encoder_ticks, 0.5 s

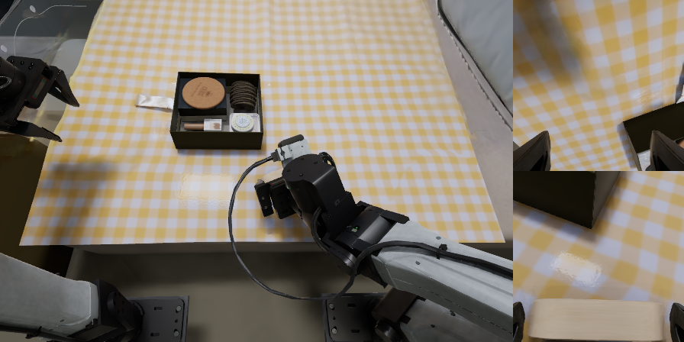R joints 41 70 20 7 14 12, 260 -59 54, 70 28 -66, 38 -93 0, 97. L joints 22 103 98 -85 10 -52, 317 326 175, 8 -16 -98, 96 -26 12, 66. Camera 48 0 551, 41 -1 -91, -2 -100 0
2512,2844,2280,2126,2206,2188,97,2295,3215,3167,1081,2163,1453,66

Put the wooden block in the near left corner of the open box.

2408,2769,2420,1892,2018,1997,83,2295,3215,3167,1081,2163,1453,66
